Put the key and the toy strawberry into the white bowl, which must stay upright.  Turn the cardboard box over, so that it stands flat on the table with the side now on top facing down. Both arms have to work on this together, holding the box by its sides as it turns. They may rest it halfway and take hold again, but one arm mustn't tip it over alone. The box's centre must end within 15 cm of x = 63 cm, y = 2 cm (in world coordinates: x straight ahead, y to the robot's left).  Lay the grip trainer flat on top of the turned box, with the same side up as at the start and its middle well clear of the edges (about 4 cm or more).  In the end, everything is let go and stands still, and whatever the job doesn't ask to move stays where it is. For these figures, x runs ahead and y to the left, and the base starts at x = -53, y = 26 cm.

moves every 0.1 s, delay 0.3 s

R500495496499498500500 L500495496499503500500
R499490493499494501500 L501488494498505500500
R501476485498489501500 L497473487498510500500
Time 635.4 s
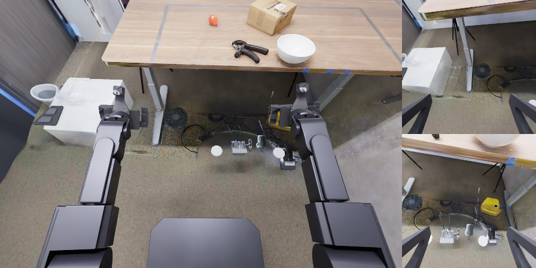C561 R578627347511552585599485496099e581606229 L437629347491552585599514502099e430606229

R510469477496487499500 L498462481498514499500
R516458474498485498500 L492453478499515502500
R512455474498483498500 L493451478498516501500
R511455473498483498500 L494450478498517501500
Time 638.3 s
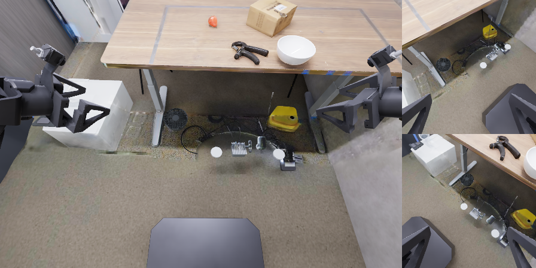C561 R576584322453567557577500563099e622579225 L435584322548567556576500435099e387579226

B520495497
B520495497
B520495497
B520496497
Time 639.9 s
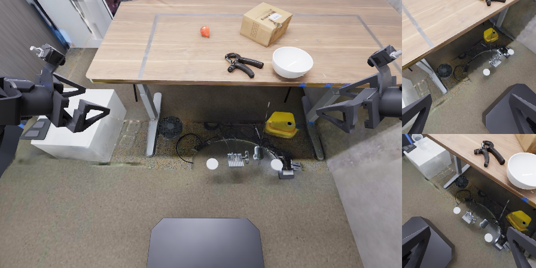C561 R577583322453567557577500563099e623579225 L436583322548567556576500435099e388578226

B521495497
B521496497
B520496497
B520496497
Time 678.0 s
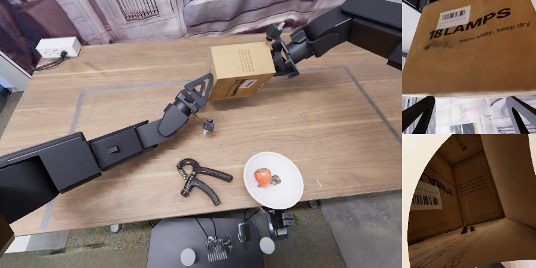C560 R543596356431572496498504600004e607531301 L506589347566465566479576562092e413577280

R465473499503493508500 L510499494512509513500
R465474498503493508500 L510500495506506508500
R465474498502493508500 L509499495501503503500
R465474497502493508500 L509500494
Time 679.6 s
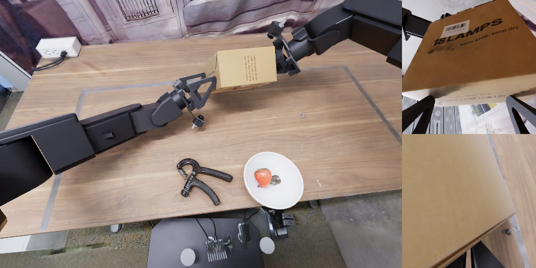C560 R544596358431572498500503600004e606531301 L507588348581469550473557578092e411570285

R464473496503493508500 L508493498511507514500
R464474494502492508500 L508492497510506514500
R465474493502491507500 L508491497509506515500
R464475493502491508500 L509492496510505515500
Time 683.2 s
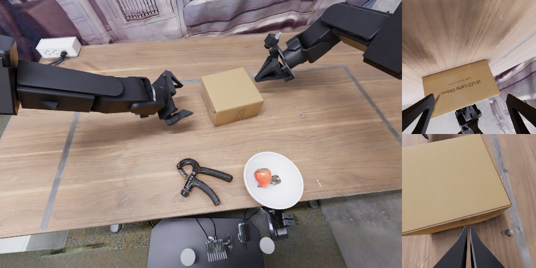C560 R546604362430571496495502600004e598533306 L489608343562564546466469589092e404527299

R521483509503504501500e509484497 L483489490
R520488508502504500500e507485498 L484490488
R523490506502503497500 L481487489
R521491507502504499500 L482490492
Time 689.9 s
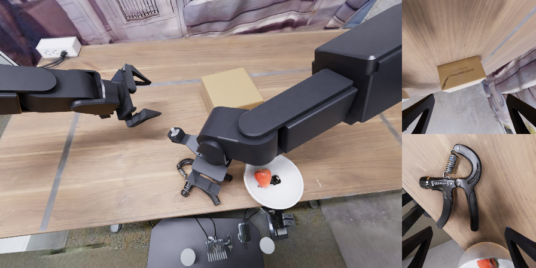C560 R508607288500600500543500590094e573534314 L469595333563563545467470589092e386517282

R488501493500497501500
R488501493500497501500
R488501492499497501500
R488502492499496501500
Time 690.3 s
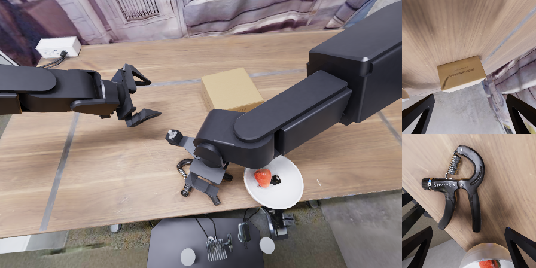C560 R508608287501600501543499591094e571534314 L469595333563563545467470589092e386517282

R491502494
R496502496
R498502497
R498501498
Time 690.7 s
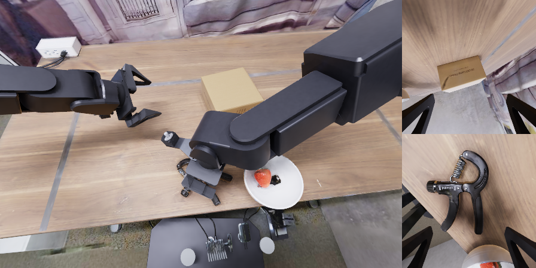C560 R506608286500600501540499591094e569534314 L469595333563563545467470589092e386517282

R498500499
hold
hold
hold
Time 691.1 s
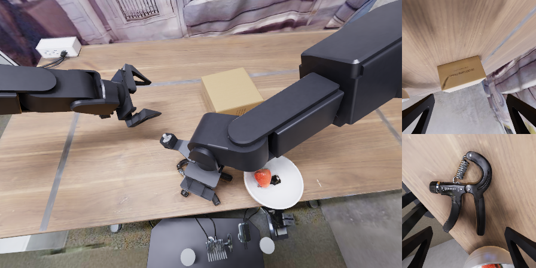C560 R505608285500600500540500592094e568535314 L469595333563563545467470589092e386517282

R500507500
R500514500
R501524499
R501530500500501500500
R502530500
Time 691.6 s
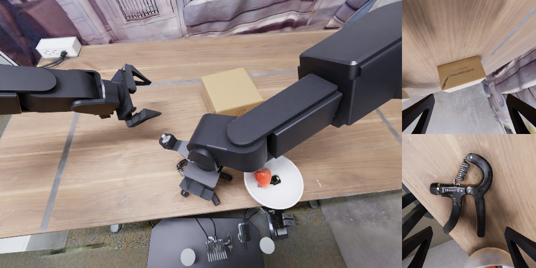C560 R504610285499600500540500592094e568537314 L469595333563563545467470589092e386517282

R503527500
R503519501
R502514501e506517494
R501507501500500499460e506513495
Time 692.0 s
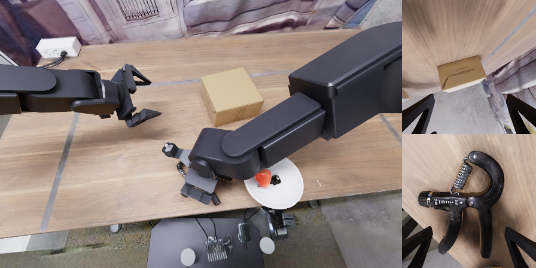C560 R504621285499600500540500592094e568544312 L469595333563563545467470589092e386517282

R503505499498502499460
R504499505500502500461
R504499505500502500480
R505499504500502499488
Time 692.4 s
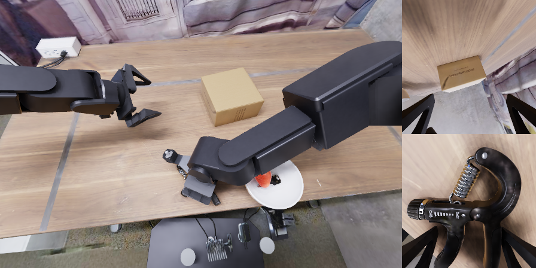C560 R503625284499600500539500592061e567548311 L469595333563563545467470589092e386517282

R506499504500502499489
R504499503500501500489
R503499503
R504500503
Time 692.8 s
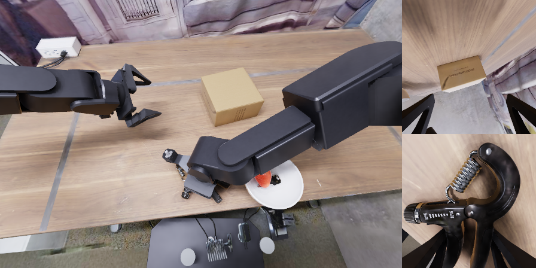C560 R503625284499600500539500592053e568549311 L469595334563563545467470589092e386517282

R504500502
R504495502
R503490502
R501478502
R500468502
R499458502
R499454500
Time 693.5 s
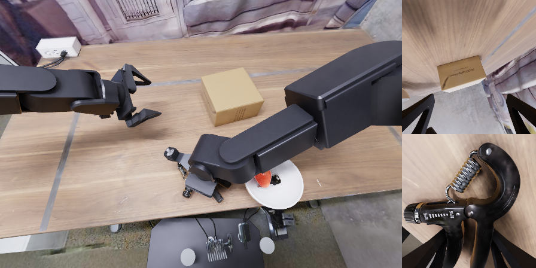C560 R504623285500600499541500591053e568547311 L469595334563563545467470589092e386517282

R498454500
R498458500
R499469500e495465506
R499478500e493467505
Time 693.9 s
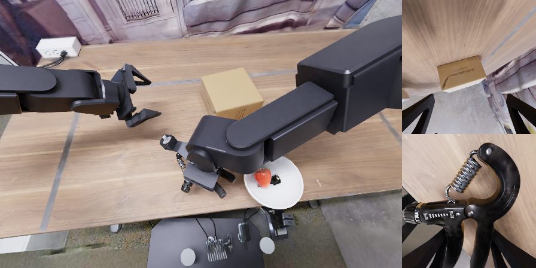C560 R505608285501600499541500591053e569538313 L469595334563563545467470589092e386517282

R498487502503497500490
R497497496501497500490
R497500494
R497500494
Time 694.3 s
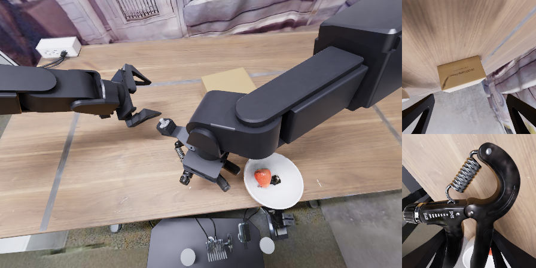C560 R505597287500600500543500590053e570527315 L469595334563563545467470589092e386517282

R497500494
R497500494
R497500495
R496500496
R497500498
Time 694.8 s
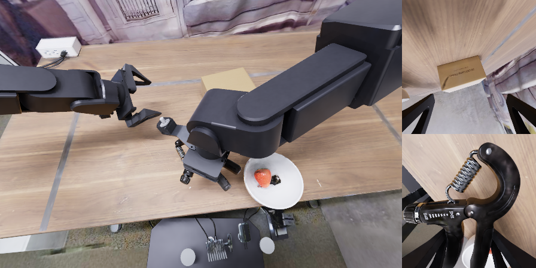C560 R506596286500600500542500591053e570526315 L469595334563563545467470589092e386517282

R498500499
hold
hold
R502500508
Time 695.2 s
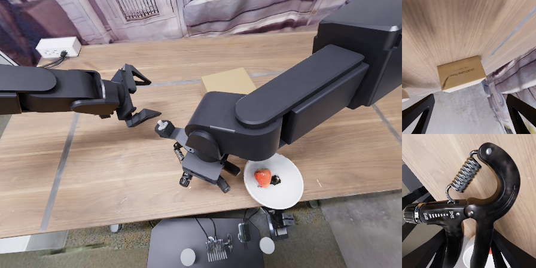C560 R505596285500600500541500591053e569526315 L469595333563563545467470589092e386517282

R505500515
R511500532501503500490
R516501545501506499490e530480496
R521502550502509498490e532479495
R521500552503508498490
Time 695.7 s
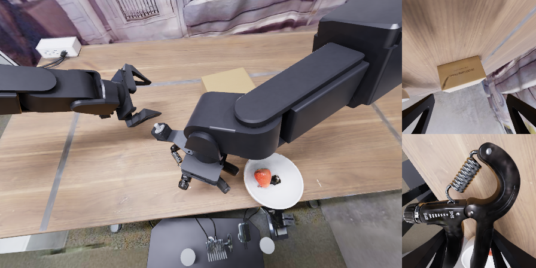C560 R504596285499600499534502594053e569525315 L469595333563563545467470589092e386517282

R522503547501507499490
R524503551501508499490
R520501540502508499490
R520500539502508499490
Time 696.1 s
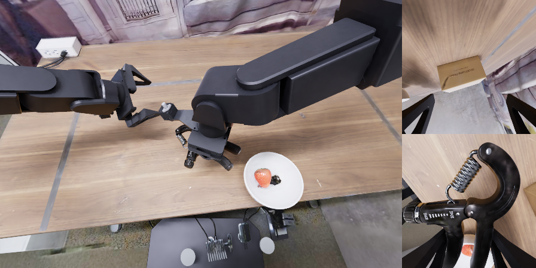C560 R507596299499600499533502594053e576519314 L469595334563563545467470589092e386517282

R521500541500505500490
R525500551501508500490
R523500543502510499490e516490495
R522500539502508499490e513491495
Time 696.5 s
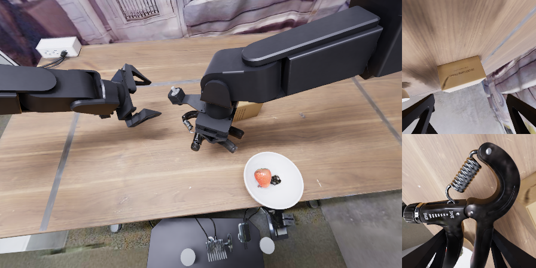C560 R510597308500600498533502595053e581517313 L469595334563563545467470589092e386517282

R523499542501505499490
R526501549501507499490
R525500540502509499490
R526499540502508499490
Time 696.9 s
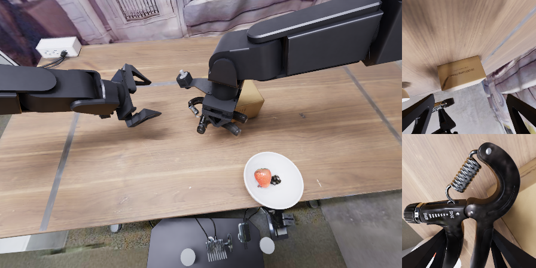C560 R513597320499600498533502594053e583514313 L469595334563563545467470589092e386517282

R526500542501505500490
R529500551502508500490
R529504550502509499490
R527508546502508499490
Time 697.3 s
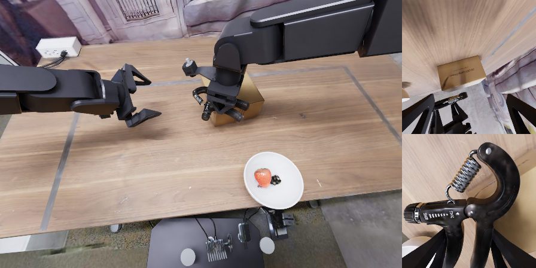C560 R517598332500600498533502594053e584514312 L469595334563563545467470589092e386517282

R522513533501507499490
R517517519500505499490
R509518506
R506515502
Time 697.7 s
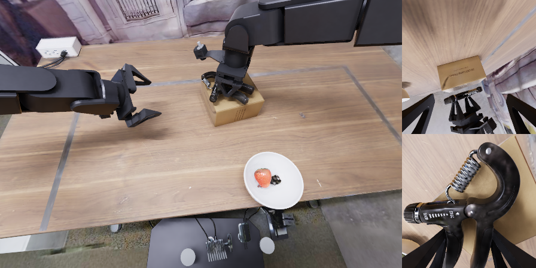C560 R522598346499600500537500593053e584514312 L469595334563563545467470589092e386517282

R504509502500502500537
R503506502500502500537
R503506500499501499523
R503505500499501499505
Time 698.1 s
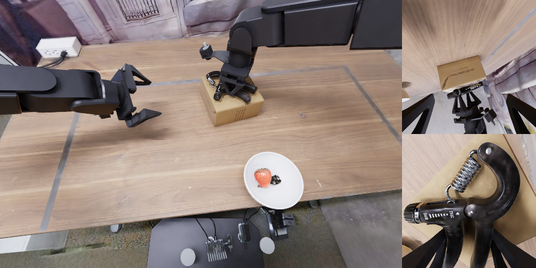C560 R525602349500600500539500592059e584516312 L469595334563563545467470589092e386517282

R502505501
R503506501
R502506500
R502500499
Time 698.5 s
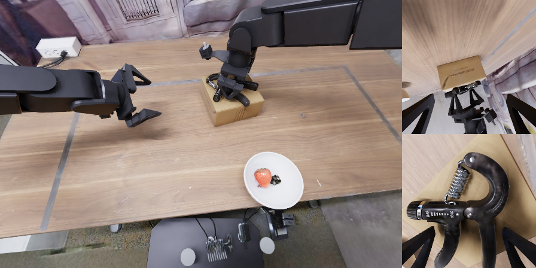C560 R525602349499600501539500592088e584516313 L469595334563563545467470589092e386517282

R501494500
R502481499
R504470498
R508459498
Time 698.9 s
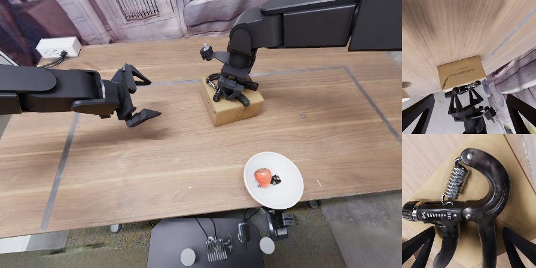C560 R526603349501600500540500592088e584515312 L469595334563563545467470589092e386517282

R513454497502501502500
R520465497502503502500
R522475499502503501500
R516485499
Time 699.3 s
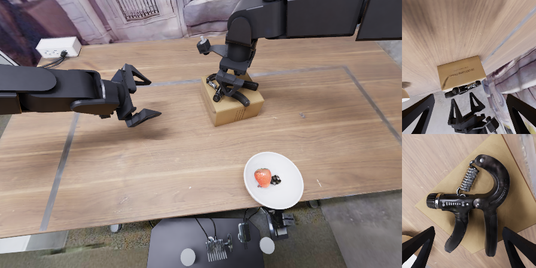C560 R524592346501600499537501593088e585511312 L469595333563563545466470589092e386517282

R511489501
R512491503
R512492504501503501500
R512492504501503501500
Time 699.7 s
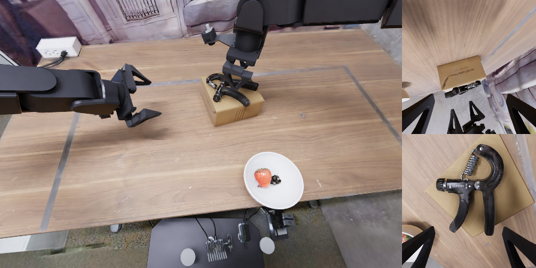C560 R527588345501600500538500593088e589507310 L469595334563563545467470589092e386517282

R512492504501503501500
R509493504
R504496502
hold
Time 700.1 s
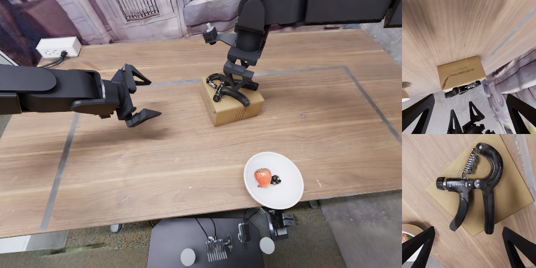C560 R529587345501600500539500592088e590507310 L469595334563563545467470589092e386517282

hold
hold
hold
hold
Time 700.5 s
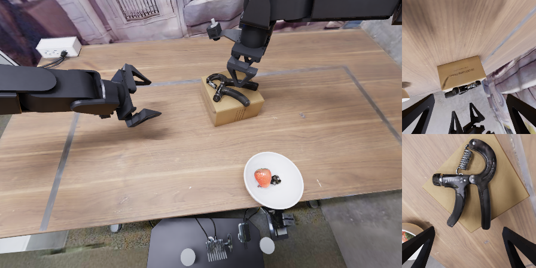C560 R529586346500600500540499592088e591506309 L469595334563563545467470589092e386517282

hold
hold
hold
hold
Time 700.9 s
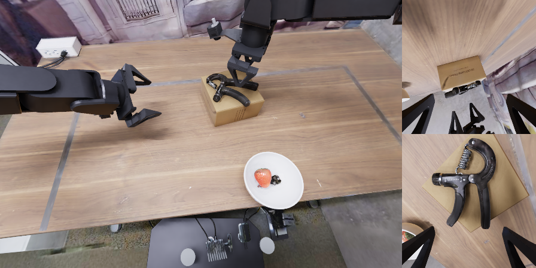C560 R530586346500600500540499592088e591506309 L469595334563563545467470589092e386517282

hold
hold
hold
hold
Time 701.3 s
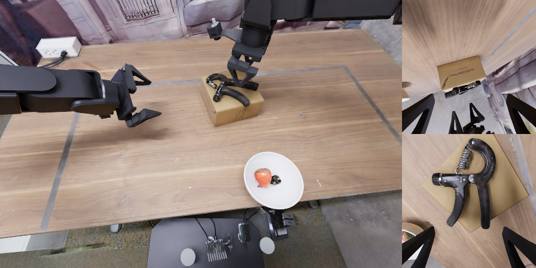C560 R530586346500600500540499592088e591506309 L469595334563563545467470589092e386517282

hold
hold
hold
hold
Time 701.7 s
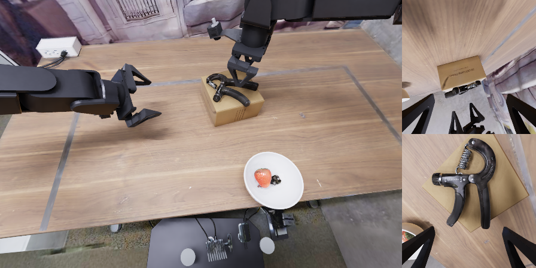C560 R530586346500600500540499592088e591506309 L469595334563563545467470589092e386517282

done
